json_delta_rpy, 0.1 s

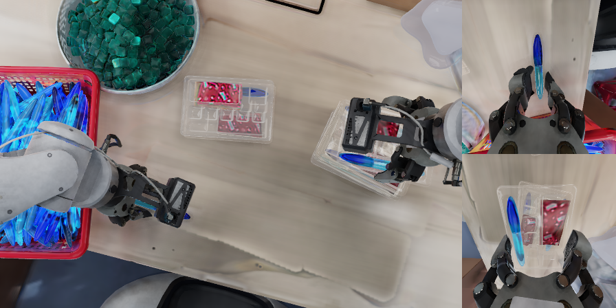R 431 -165 119, -1 35 -94, 100 3 0, 106. L 256 171 16, -3 -37 -93, -100 9 -1, 21. Camera 232 22 926, 15 4 -99, 26 -97 0

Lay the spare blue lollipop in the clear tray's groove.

{"right": {"grip": 0.86}, "left": {"grip": 0.11}}
